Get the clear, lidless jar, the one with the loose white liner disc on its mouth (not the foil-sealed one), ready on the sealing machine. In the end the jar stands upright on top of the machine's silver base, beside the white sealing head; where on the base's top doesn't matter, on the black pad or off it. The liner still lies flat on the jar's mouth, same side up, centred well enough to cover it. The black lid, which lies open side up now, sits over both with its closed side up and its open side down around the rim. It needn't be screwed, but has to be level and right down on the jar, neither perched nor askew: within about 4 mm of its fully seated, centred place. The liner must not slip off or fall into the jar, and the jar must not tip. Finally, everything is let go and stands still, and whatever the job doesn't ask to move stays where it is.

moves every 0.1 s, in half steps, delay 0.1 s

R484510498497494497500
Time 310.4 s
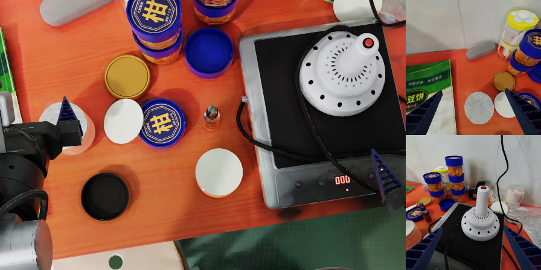C580 R577699285453527584587497550104e622639173 L434702296491559581600502510104e450697189

R469522498493490494500
R447534496490484491500
R431544494487478488500
R415552492483472487500
R405560492479468484500
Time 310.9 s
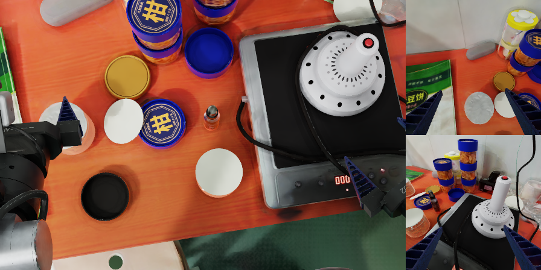C580 R563710283444541572577495564104e629640188 L434702296491559581600502510104e450697189

R400560488480468482500
R398558486480468482500
R395554481478468482500
R396550477480466480500
R398536465481468478500
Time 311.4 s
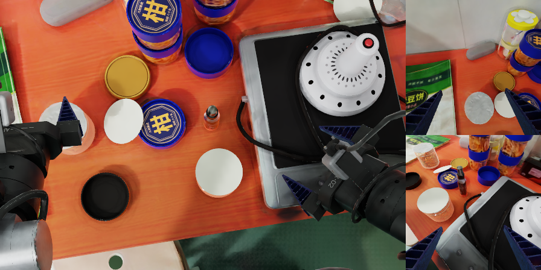C580 R537726279436564543555499583104e633647224 L434702296491559581600502510104e450697189

R402524457482472475500
R409506453489476480500
R424500457492482483500
R447506472495490488500
R462508488499494496500
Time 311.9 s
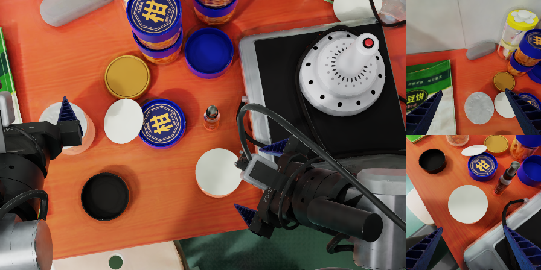C580 R518730269444579524540500592104e621661246 L434702296491559581600502510104e450697189

R485510496
R496504501
hold
hold
hold
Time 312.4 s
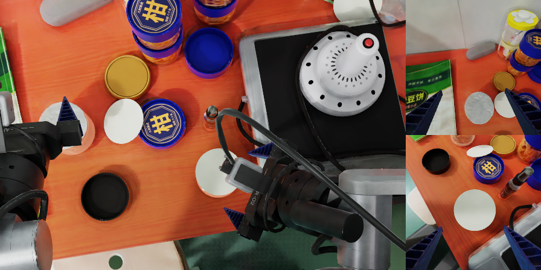C580 R516732268444580524539500592104e616667248 L434702296491559581600502510104e450697189

hold
R490512506
R483522510
R475536516
R470546519
R473544518
R476540514
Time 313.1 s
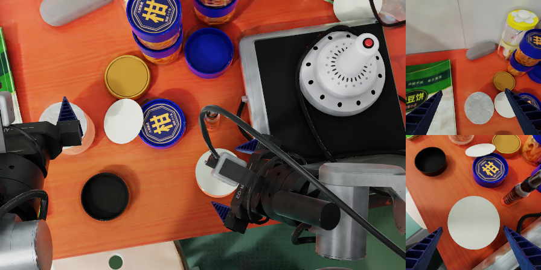C580 R509741272444580523539500592104e611672248 L434702296491559581600502510104e450697189

R481530509
R488522505
R493510502501500498460
R498502501500500500460
R499500502500500500460
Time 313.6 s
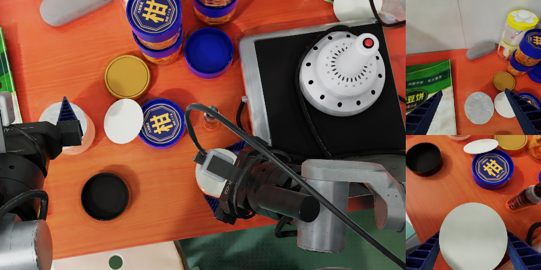C580 R506745273444580524539500592082e607675249 L434702296491559581600502510104e450697189

R502500501500500500460
R502500501500500500460
R502500501500500500460
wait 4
R500488500
R502474501
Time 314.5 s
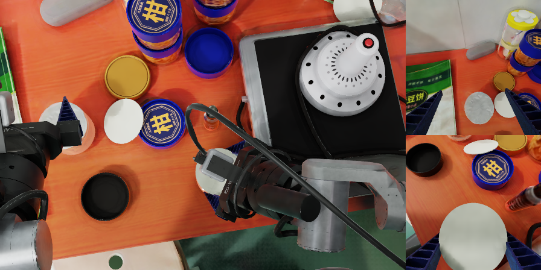C580 R507745273445580523539500592082e607674249 L434702296491559581600502510104e450697189

R502452507
R504436509502504501490
R518422519502508501490
R530416527501512502490
R552424553502520501490
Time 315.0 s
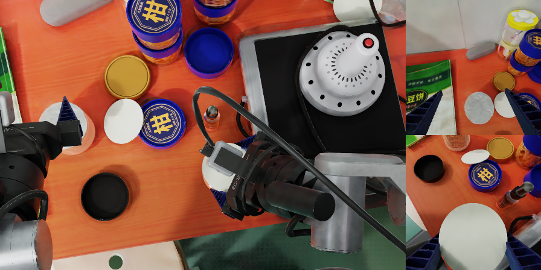C580 R513728277447581527546501589082e612667252 L434702296491559581600502510104e450697189

R568436565502524501490
R565458590504530501490
R554474601501532502490
R538486615502532501490
R523490624502530499490
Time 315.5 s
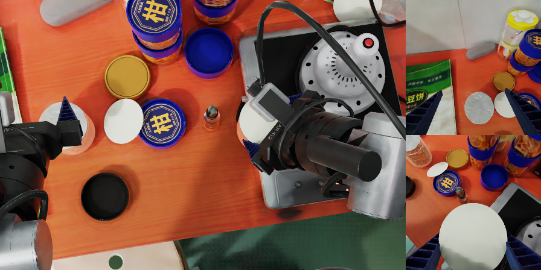C580 R527720299455580540566500575082e617659254 L434702296491559581600502510104e450697189

R511498615500528500490
R511502608502526501490
R508514587502522501490
R506522570500518500490
R501528542499510502490
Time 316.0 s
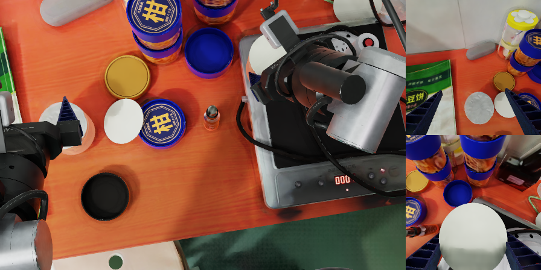C580 R530723323465580548581500559082e610661259 L434702296491559581600502510104e450697189

R500530523
R500520506
R500508500
hold
hold
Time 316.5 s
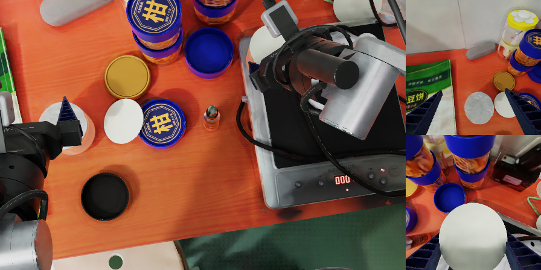C580 R530727326465580549582500558082e608664259 L434702296491559581600502510104e450697189

R498512499
R498526499
R501530498
R499526498
R498516499
R500512500
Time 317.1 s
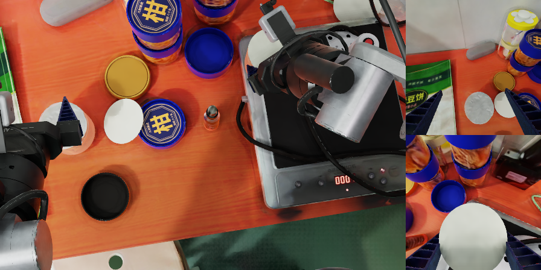C580 R530732326465580549582500558082e607666258 L434702296491559581600502510104e450697189

R500506500
R500504500
R498502499500502500522
R498502499500502500522
R499502498500500500518
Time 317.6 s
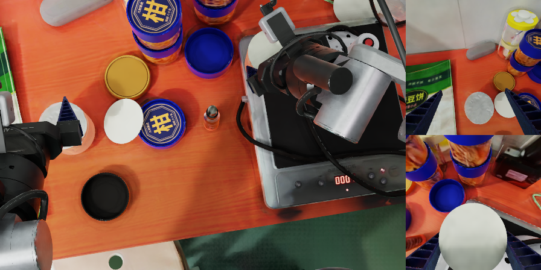C580 R530733326465580549582500557100e607667258 L434702296491559581600502510104e450697189

hold
hold
hold
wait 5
R501480498 L503510488496504501479
R503462495 L507520475489508501479
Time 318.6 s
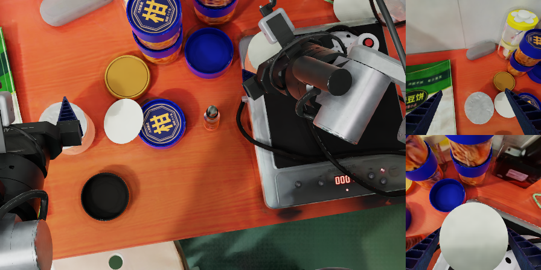C580 R530731325465580549582500558103e608665259 L435704294493560579600502507089e446696187

R507432496 L507536456483514502469e446486463
R510416492 L510542447481518501478e434480454
R501412490 L514558431474522504469
R496416484 L520566423470526503478
R492436483 L519570420470526503470
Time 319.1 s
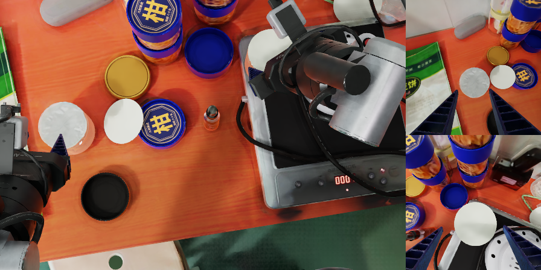C580 R531714321466581548582501557103e611660260 L439716280505574567599503489043e438693179

R490454489 L515572419470526503479
R495478495 L517578426470524503490e472480464
R499488502 L515582436475522502500e477482469
R503496503 L513578460484514500500
R501496502 L506572479489506501500
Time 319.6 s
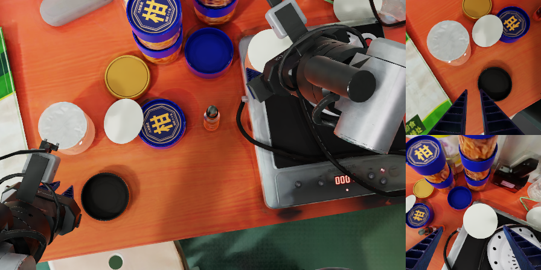C580 R530709319465580549582500558103e611657261 L442737263515587546595501469022e433690171

R501496502 L506554491494504500500
R501496502 L505540495
R501498502 L502520499
L502508499
hold
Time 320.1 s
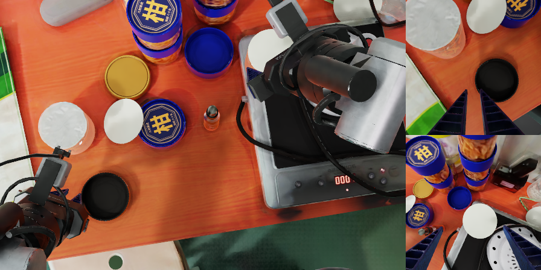C580 R530708319465580549582500557103e611657261 L443743262515588544595500468022e435690170

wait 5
L505514505
L507528512
L509542513
L509548513
L506540508
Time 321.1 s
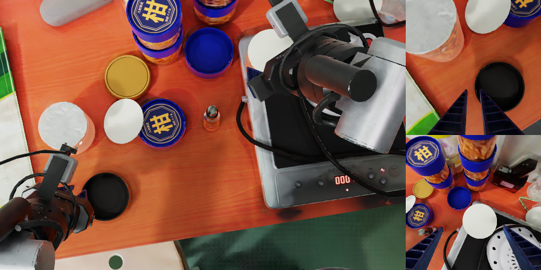C580 R530708319465580549582500557103e611657261 L445751265515588544595500468022e437691171

L503526505
L499512502500500500478
L500504500500500500478
L500500500500500500492
hold
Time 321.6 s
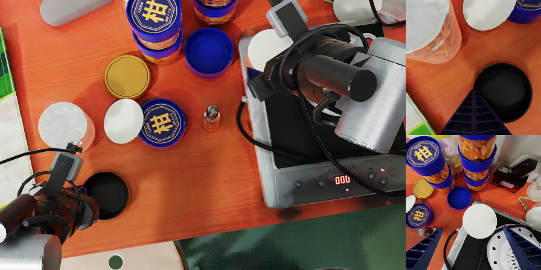C580 R530708319465580549582500557103e611657261 L445754266515588544595500467002e438692172

hold
hold
L499486496
L498470493
L496454493
L494446492
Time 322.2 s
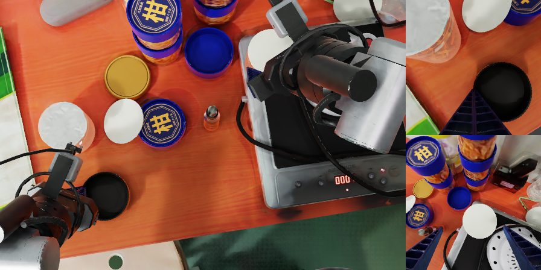C580 R530708320465580549582500557103e611657261 L445749264516589544594500467002e437691172

L494452492
L493460494
L495478497
L496492501
hold
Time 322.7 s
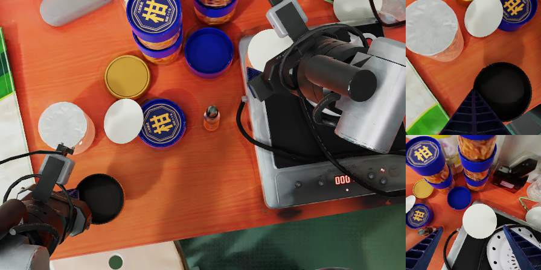C580 R530708320465580549582500557103e612657261 L445742263515588544594500467002e434690172

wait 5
R495496495500500506500 L502482499499498496499
R492492492501500513500 L506464500496498493499
R489492480499502518500 L514454510491496485499
R484490475500502525500 L525452517487492478499
R481488470502502532500 L529454524483488471499
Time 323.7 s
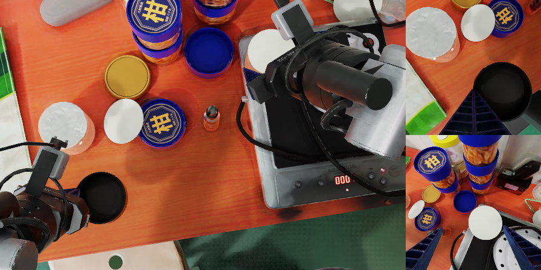C580 R527706317455574550581511557103e616658255 L448733264524589538595487472002e431690179

R480484468503502536500 L536456528480488466499e460482572
R477484463500502537500 L536458530480488466499e455474567
R478484465500502537500 L534464528478490467499
R476484465502502540500 L538466527478490465499
R476484465502504540500 L539464531479488463499e482480551
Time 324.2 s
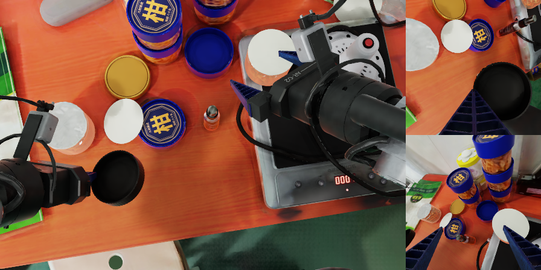C580 R520700309433552553574538556103e623663240 L459722271549583525587452488002e426686197

R474486464500504539500 L540464529477486463499e478474546
R474484466500502539500 L536468528478488465499
R473486468500502539500 L540468529478488465499
R473490468500502539500 L540466529476488465499e495482536
R469492467500504539500 L540464529479488463499e490480530
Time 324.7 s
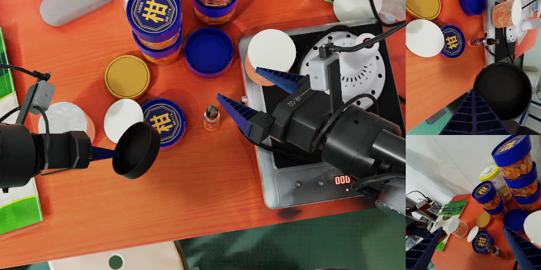C580 R513694301420522556556561557103e623670225 L470711278574566516565425510002e425683208

R469492469498504539500 L537470526478488465499
R464492470498502539500 L540470527476488465499
R462494471500502537500 L540466529477488463499
R459494475500502537500 L538466529479488463499e503492519
R461494477501502535500 L538468529478488465499e500492515
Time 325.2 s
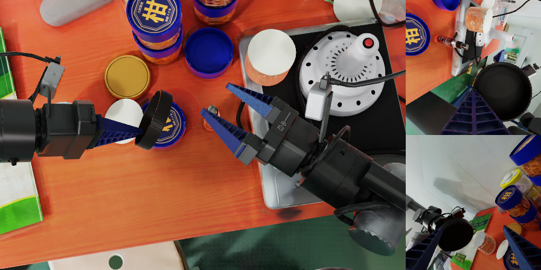C580 R504690295419491558532576556103e617677219 L480701285590540515534412532002e428681216

R464496480500502531500 L533478523479490472499
R467498483499502527500 L532478521482492473499
R476498488499500518500 L523484516487494480499
R482500491499500512500 L515488514491494487499
R489500495500500506500 L508494508496496493499e495498497
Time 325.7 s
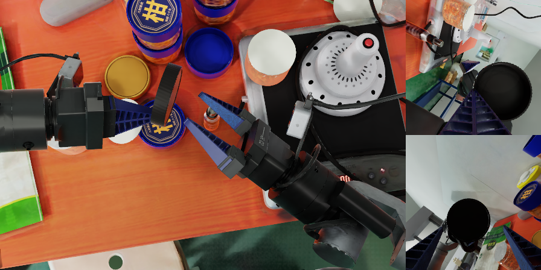C580 R497688292424474560517581557103e610683220 L487695290596523516513413547002e430681218

R495502495 Le491496496
R499500498 L501508498
R497502497 L501504498
R497502497
R499502498
R499500498
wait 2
R488492507
R475482516
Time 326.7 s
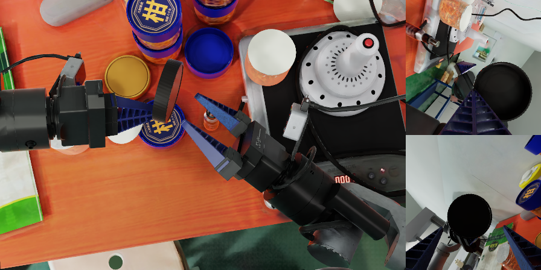C580 R496689292424474559516581556103e607685221 L487695290596522517512413547002e429681218

R468474529
R462476533
R472482528
R482488520
R493496511500502500460
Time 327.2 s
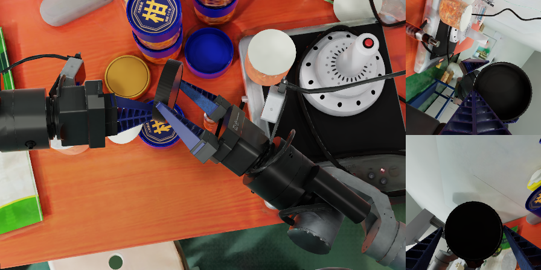C580 R487684298424473559516581557097e601689223 L487695290596522517512413547002e429681218

R498498506500502500460
R501498502500500500460
R501498502500500500460
R501498502500500500460
hold
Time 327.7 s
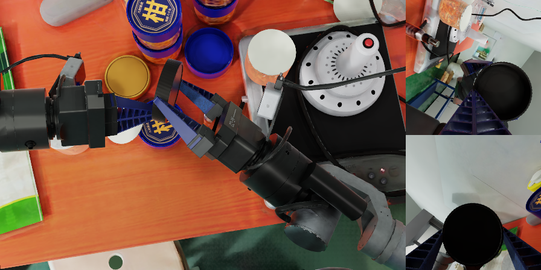C580 R487684298424474559516581556091e600689223 L487695290596522517512413547002e429681218

hold
hold
hold
L500500500500500500521
L500500500500500500521
L500500500500500500513
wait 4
R513502497 L484498504
R526504495499500498490 L469496508
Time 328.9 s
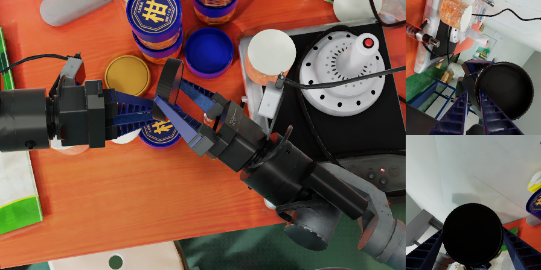C580 R489683298424473559516581557091e603688222 L485696291596522517512413547021e428679220

R542516497496502484490 L450490516
R553522502494504476490 L441488520
R556526508492506467490 L441488520
R553530512492506461490 L448490517e474456526
R552528516492506461490 L462492513e478462521
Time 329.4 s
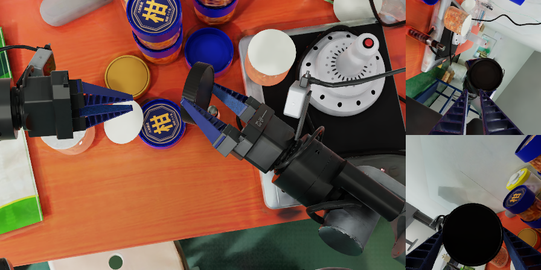C580 R501690299422497562537578551091e608685216 L473693294596521517511412547021e425673224

R549532517490508458490 L471500509
R547532519490508458490 L486500505
R546530520490508458490 L495498503
R544530520490506458490
R542526521492506459490
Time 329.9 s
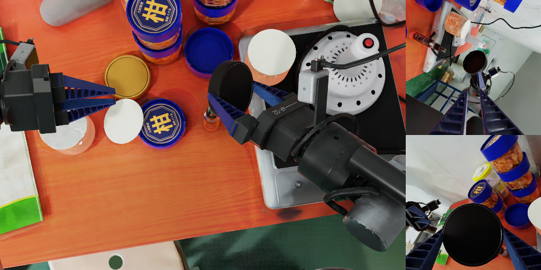C580 R513701303432534565568561540091e606686213 L469693295596522517512413547021e422668227

R542528521493506457490
R541528519490506458490 Le488490497
R540528521490506458490 Le486490496
R539530518493504457490 L500506500
R537534518491504456490
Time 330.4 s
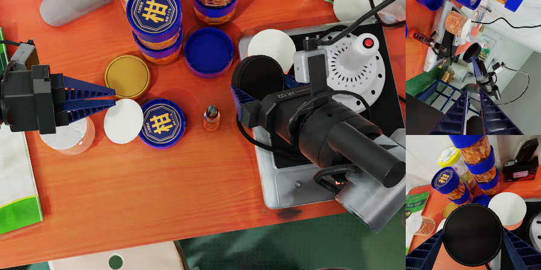C580 R525710308456563564590531532091e602686228 L469693295596523517512413548021e421667227

R539536517488506458490 L499496502
R533528517491504464490
R527526513494504469490
R522520510496502476490
R513516506494502482490 Le488490497
